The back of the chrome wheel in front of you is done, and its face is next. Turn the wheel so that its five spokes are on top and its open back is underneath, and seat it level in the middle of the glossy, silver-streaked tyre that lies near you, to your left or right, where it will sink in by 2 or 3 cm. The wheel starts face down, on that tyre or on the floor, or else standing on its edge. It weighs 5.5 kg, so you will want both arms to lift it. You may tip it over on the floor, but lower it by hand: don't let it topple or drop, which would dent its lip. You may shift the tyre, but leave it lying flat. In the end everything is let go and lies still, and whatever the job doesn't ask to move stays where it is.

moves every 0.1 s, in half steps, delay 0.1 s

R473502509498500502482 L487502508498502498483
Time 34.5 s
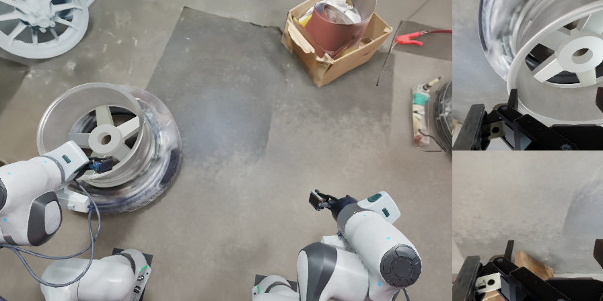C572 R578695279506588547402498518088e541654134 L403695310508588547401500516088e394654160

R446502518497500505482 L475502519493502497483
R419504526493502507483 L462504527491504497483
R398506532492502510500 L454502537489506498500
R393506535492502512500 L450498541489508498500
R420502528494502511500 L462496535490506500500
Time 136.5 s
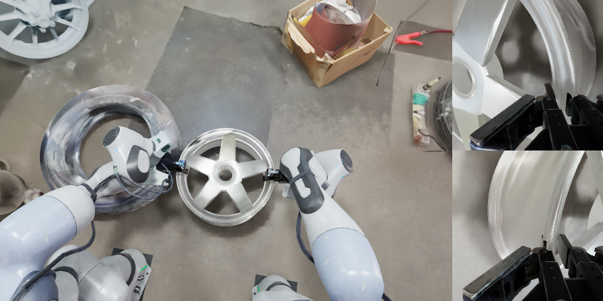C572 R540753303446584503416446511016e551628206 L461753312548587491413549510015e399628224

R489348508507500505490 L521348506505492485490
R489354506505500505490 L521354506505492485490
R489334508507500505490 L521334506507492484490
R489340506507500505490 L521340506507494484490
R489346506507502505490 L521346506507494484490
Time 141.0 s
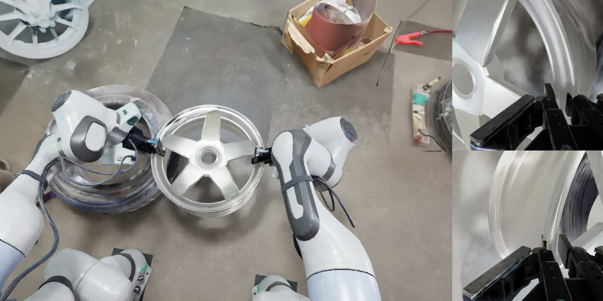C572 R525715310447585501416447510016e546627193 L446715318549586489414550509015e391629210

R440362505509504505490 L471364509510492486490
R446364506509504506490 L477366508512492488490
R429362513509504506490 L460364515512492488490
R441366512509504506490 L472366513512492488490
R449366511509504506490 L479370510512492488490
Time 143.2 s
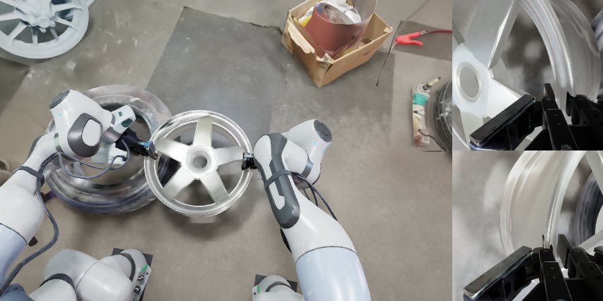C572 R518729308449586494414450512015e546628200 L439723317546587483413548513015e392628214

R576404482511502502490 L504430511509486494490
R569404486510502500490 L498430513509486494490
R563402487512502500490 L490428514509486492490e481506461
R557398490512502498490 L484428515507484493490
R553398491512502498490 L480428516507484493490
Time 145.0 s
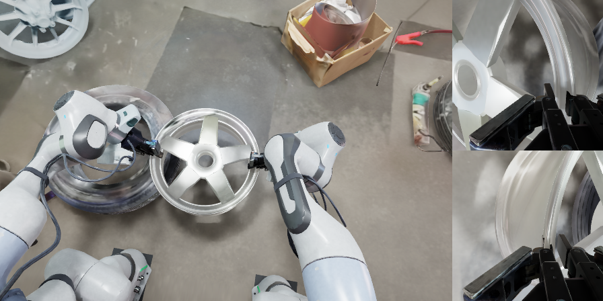C572 R523726308448585498415448512015e547628197 L444723318547587485414549512015e392628213

R500500500 L500500500
R505472505 L499504496498500500484
R503454506506500501490 L495512497498498500483
R505446503508502501490 L489510498498496500483
R508446501508502501490 L486510499
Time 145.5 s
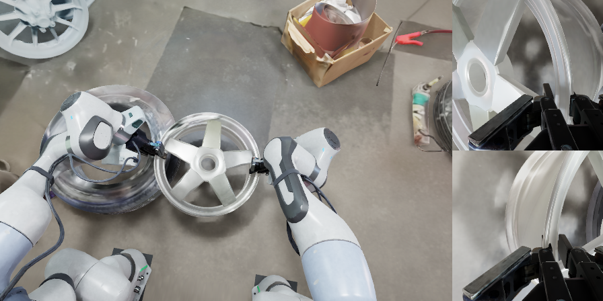C572 R525737306448585494415449513016e548628202 L447723317547587484414549515018e393628214

R514450498508502501490 L484510501
R512446500508502501490 L482508501
R512442500508502501490 L482508501
R511440502508502501490 L480508502500494498490
R511438502508500501490 L480508502500494498490
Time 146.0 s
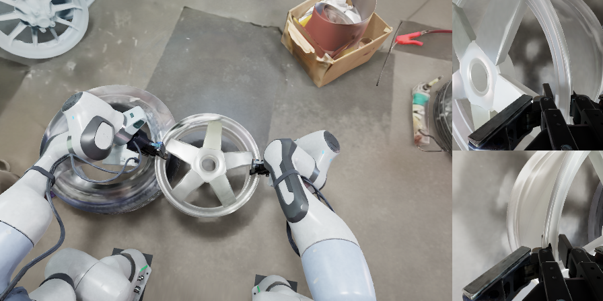C572 R525739305448585495415449513016e548628202 L447723317547587484414549515019e393628214

R511436502508500501490 L480508502500494498490
R511436502506500501490 L480508502500494498490
R511430504508502501490 L480504503500494498490
R509422505508502501490 L480500503500492498490
R509412506510502500490 L483492505502492498490
R508404509513504502490 L485484505503492495490
R508396513513504502490 L489476504503492495490
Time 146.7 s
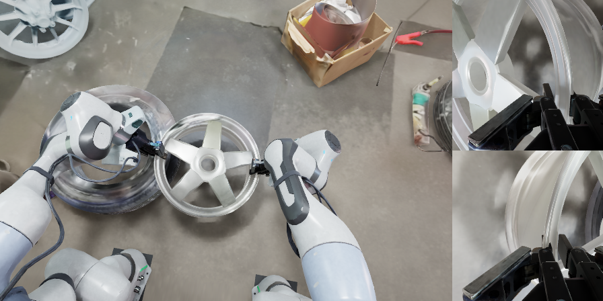C572 R525736305447585496415448512016e547628200 L446722318547587485414549514018e393628214

R509390515513506502490 L493468505505492493490
R509386517513506502490 L497460505505492493490
R509384519513508504490 L503452504506492491490
R509384519513508504490 L507440505508490490490
R500500500500500500490 L500500500500500500490
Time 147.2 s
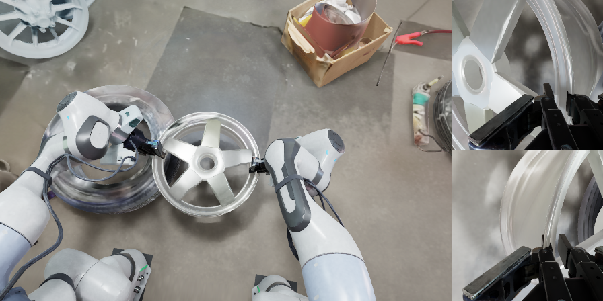C572 R524732305447585497415448510016e547628197 L445722318548587486414550513017e392628214

R500500500 L500500500
R501516496
R502520498
R500520502 L496498501
R499518504 L492498503
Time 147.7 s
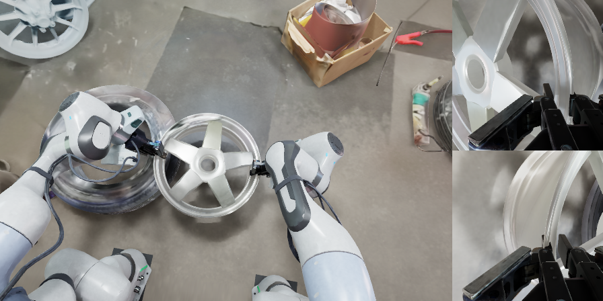C572 R525735303447585496415448511016e547628198 L447722318548587485414549514018e393628214

R497520507 L489498504
R495514507 L487496506
R495508509 L485496507
R494504509 L483496507
R492500510 L481496509
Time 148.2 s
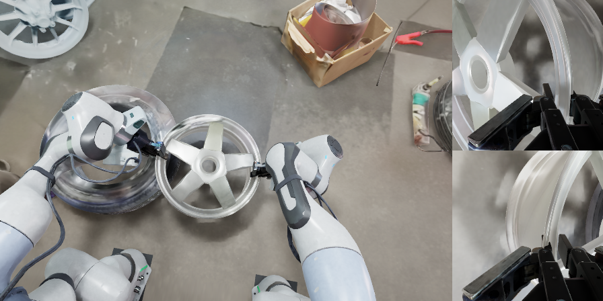C572 R526738303447585497415448511016e547628199 L448723317547587484414549515019e393628214

R492498510 L481496509
R492498510 L481496509
R490494510 L483484509
R488490510 L485472509
R486484511 L487458508
R484480511 L489446508
R482472511 L489432508
R480464512 L491418508
R476456512 L493408507
R474448513 L495396507
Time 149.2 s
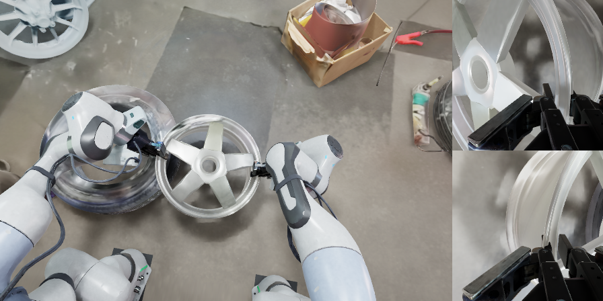C572 R526738303447585497415448511016e547628199 L447723317547587484414549514019e393628214

R470440512 L495388507
R500500500 L500500500500500500490
R500500500
R506510497 L502510500
R504508497 L502510500
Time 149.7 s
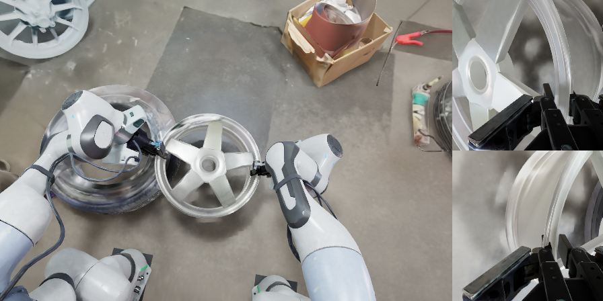C572 R526738304447585498415448510016e547628199 L447722317546587484414548514018e393628215

R504502499 L500508500
L498508500
R502494500 L496508503
R502492500 L496508503
R502492500 L496508503
R498472500 L498484502
R496454501 L502458502
R494432501 L504436501
R492412501 L506414501
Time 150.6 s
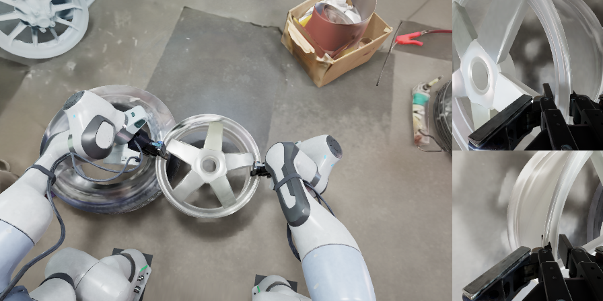C572 R526739304447585498415448510016e547628199 L448722317546587483414548515019e393628215

R490394502 L510398498
R490384500 L516382497
R486382499 L521372494
R500500500500500500490 L500500500500500500490
R500500500 L500500500500500500490
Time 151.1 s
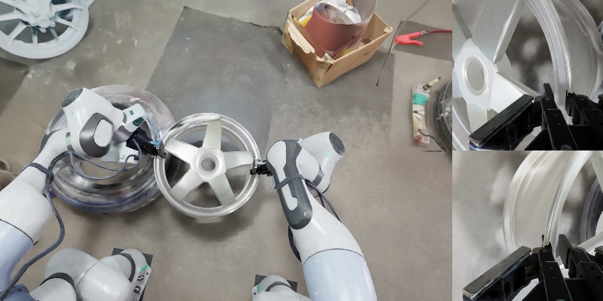C572 R525733305446584498416447508016e547628198 L446722318545588483413547513017e393628215

R506520497 L506510497
R508526497 L504510497
R504520499 L500508500
R502512502 L498508500
R502506502 L496508503
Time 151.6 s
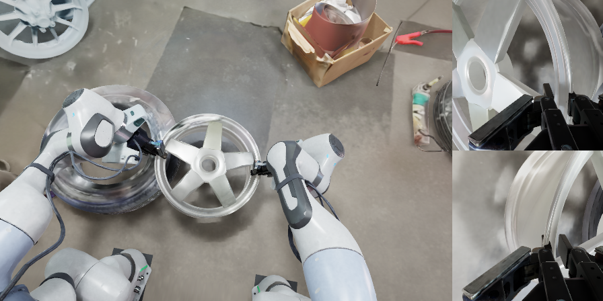C572 R526737304447585498416447508016e547628198 L447722317545588483413547514018e393628215

L494506503
L494506503
L494506503
R498490502 L497496505
R497480505 L497486505502498500490
R495468505500502502490 L499476504504498497490
R493458507 L501466506
R491448508502504502490 L503456506505496495490
R490438510503504504490 L505446507505496495490
R488428510503506504490 L507436507507496495490
R487420508503506504490 L511426506507496493490
R485416507503506504490 L515416505509496492490
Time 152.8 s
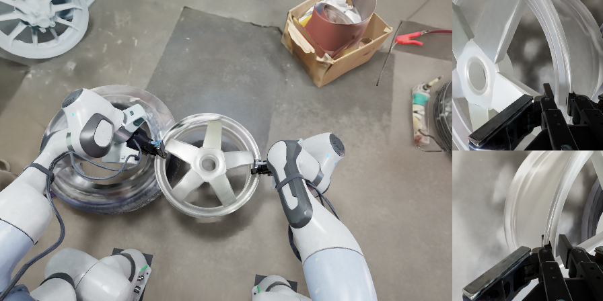C572 R526734306447585499416447507016e547628198 L446722318545588483413548513017e393628215

R485414507503508504490 L519408505508496490490
R483410507503508504490 L523398504508496490490
R481408507503508506490 L525390504508496490490
R473406509501506506490 L519380503510496488490
R467406510501506506490 L515372503510496488490
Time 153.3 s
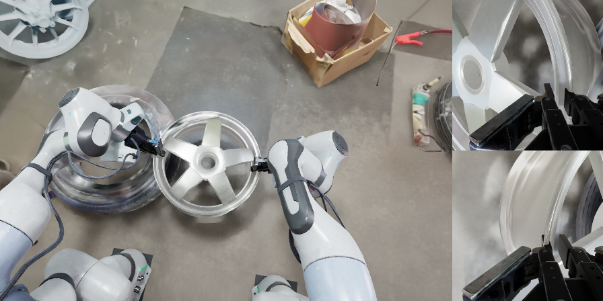C572 R526728307446584502416447508016e547628195 L445721320546588485413548512016e393628215

R455406512501506506490 L503364506510496486490
R446404516501506506490 L495358507510498486490
R432402518501506506490 L483356507510498486490
R420400520501506506490 L471356507510500486490
R408400522501506508490 L459360509510500486490
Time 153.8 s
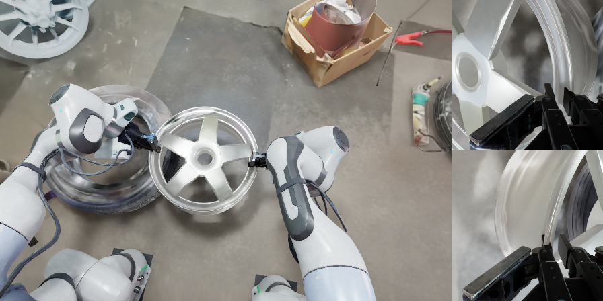C572 R521721309446584504416446508016e546628193 L440717323548587488414549511016e392628215

R401402524501506508490 L453364508510500486490
R393404527502506510490 L445372512510500486490
R390408532502508510490 L442380514510500488490
R387414536502508510490 L440388517510500488490
R385416541504508509490 L438394519510500490490
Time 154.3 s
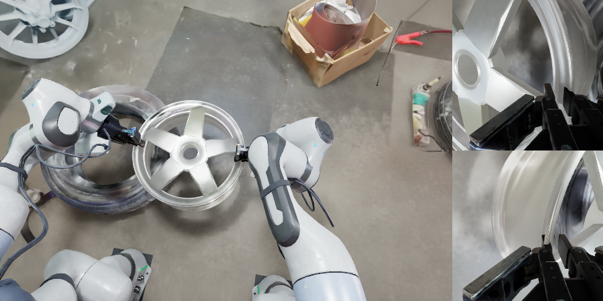C572 R507713312447585504416447509016e544628193 L426713327551586491415552511016e391628215

R384424547504508511490 L439398521508502490490
R383432551504508513490 L439402523508502490490
R384438557504508513490 L438404527506502491490
R383442561503508516490 L438406529506500491490
R383442563503508516490 L438404529506500491490
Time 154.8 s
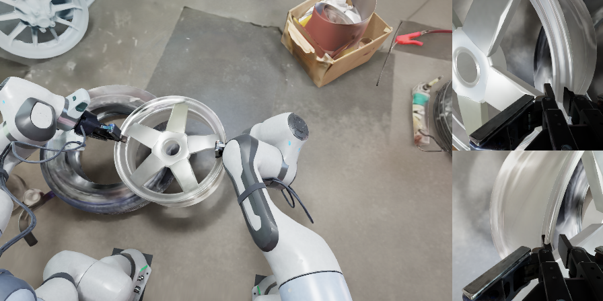C572 R492711315447585506416447509016e543628195 L411712331553585493416553512016e390628218

R382442566503510516490 L438402529506500491490
R382440566505510515490 L440400531506500491490
R382438566505510515490 L440400531506500491490
R383436563504510513490 L442400531506500491490
R383434563502510514490 L442400529504500489490
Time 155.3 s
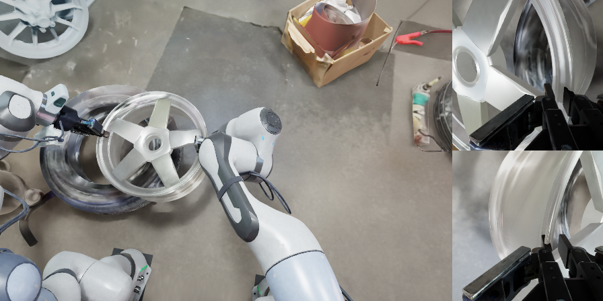C572 R476711320445584507417445509016e542628203 L394713335552585495416553513016e391628225

R383432563504510511490 L444402530504500489490
R385432563504508511490 L445402532504502489490
R386432565504508509490 L447402534504502489490
R386434565506508509490 L447404534505502491490
R386434565505508507490 L447404534505502491490
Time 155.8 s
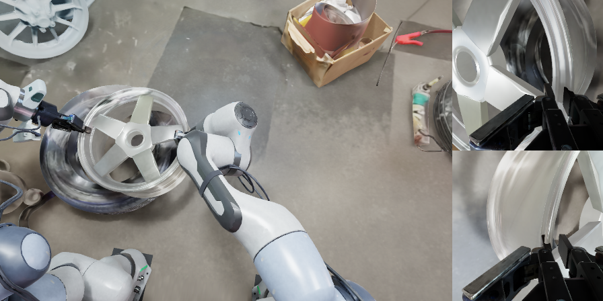C572 R460711324444583506418444511016e541630211 L379712339553585495416553512016e392630235

R384434565506508509490 L447404532505502491490
R382432566506508509490 L445406532505502491490
R381432564506508509490 L444406530503502491490
R379432564506508509490 L444406530503502491490
R379432564506508511490 L444404530503502493490
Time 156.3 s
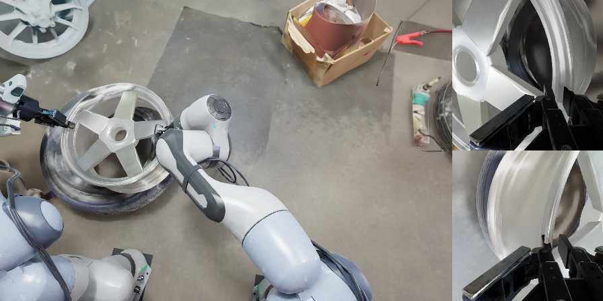C572 R445710328445583506418444511016e538633221 L363712344553585495416553512016e392634249

R377434562506508511490 L444406530503502493490
R377436562506508513490 L444408528503502493490
R379440560506506513490 L446414526503502493490
R383444559506506513490 L449420523503502493490
R392452556506506513490 L461426521503502493490
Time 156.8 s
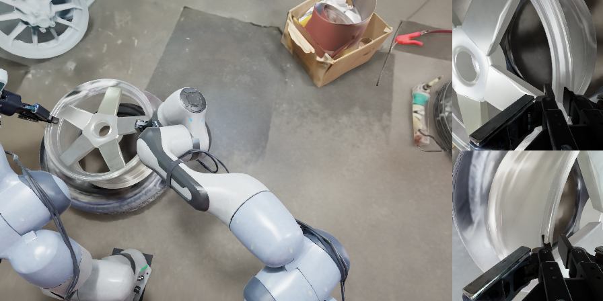C572 R430711332445583505418445511016e534639231 L348713348553585495416553513016e389641262

R402456554506508513490 L471432519501502494490
R419466549508508513490 L488440514501502494490
R433472544508508513490 L502444510503502493490
R446480540508508511490 L515452505503502493490
R454486537510508510490 L523458502503502491490
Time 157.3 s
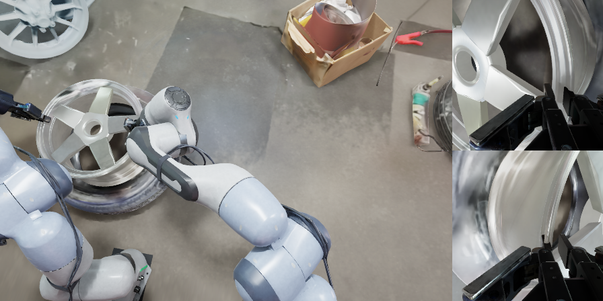C572 R421718335444583504418444512016e530644238 L340719351552585494416553512016e385647270

R463496531510508508490 L526464499503502493490
R468504526510506508490 L526470497503502493490
R475518519507506505490 L525476492501502494490
R478534514507504505490 L523488492501502494490
R480548512505504503490 L521498490499502494490
R483560509504504501490 L519506491
R485568507 L518512489
R487576504 L516518489
R489580504502502500490 L516522489
